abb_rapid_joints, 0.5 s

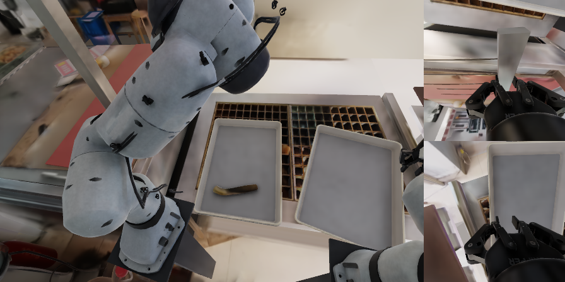R joints -61 58 30 -111 -56 141 17, 458 -547 197, -17 2 -98, 16 99 0, 42. L joints -59 53 67 -122 -27 137 -85, 532 467 426, -13 48 -87, -97 -25 1, 41. Camera -118 -8 1012, 55 28 -79, 29 -95 -13
T_ROB_R: MoveAbsJ [-61.1,58.4,30.4,-110.8,-56.5,141.3,17.1], vmax, fine, tool0;
T_ROB_R: g_MoveTo 41.7;
T_ROB_L: MoveAbsJ [-58.8,53.2,67.0,-122.4,-27.1,136.9,-84.9], vmax, fine, tool0;
T_ROB_L: g_MoveTo 41.2;

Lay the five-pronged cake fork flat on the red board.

T_ROB_R: g_MoveTo 41.6;
T_ROB_L: MoveAbsJ [-48.5,54.3,65.0,-118.8,-27.4,139.7,-79.5], vmax, fine, tool0;
T_ROB_L: g_MoveTo 0.7;
